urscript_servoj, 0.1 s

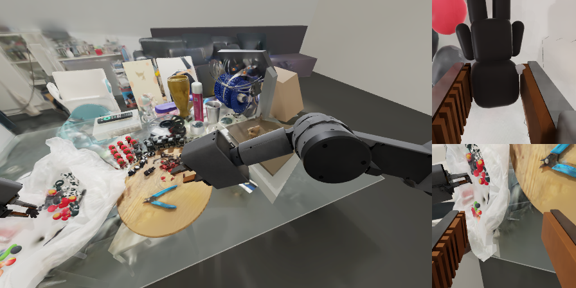R joints 43 80 -82 -67 -38 -112, 517 85 225, 11 82 -56, 1 -56 -83, 36. L joints -35 6 -77 -107 80 126, 507 620 40, 21 -27 -94, -85 43 -31, 21. Base. Camera 297 0 529, 74 0 -67, 0 -100 0
servoj([0.7548, 1.3943, -1.4233, -1.1719, -0.6657, -1.9569]) # right
rq_move(121) # right
servoj([-0.6082, 0.1084, -1.3488, -1.8673, 1.4008, 2.2047]) # left
rq_move(175) # left
set_base([0.000, 0.000, 0.0000])

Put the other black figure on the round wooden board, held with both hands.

rq_move(118) # right
servoj([-0.6410, 0.1054, -1.3523, -1.8620, 1.4319, 2.1949]) # left
rq_move(210) # left
set_base([0.000, 0.000, -0.0004])
